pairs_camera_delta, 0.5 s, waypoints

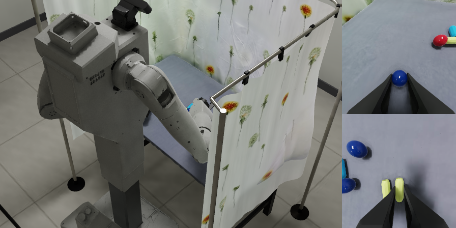R 189 48 2696, 18 42 89, 71 57 -41, 18. L -129 -28 2764, 38 1 93, 86 36 -35, 33. Base. Head 0 57. Camera 1989, 0 -70 -72

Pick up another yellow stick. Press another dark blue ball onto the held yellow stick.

R: position x=-3 y=+0 z=+0 rotation rx=+0.0 ry=-0.1 rz=+0.7 grip=-14 | L: position x=+2 y=+0 z=+0 rotation rx=-0.1 ry=+0.1 rz=+0.6 grip=-15 | base forward=+0 left=+0 turn_left=+0.0
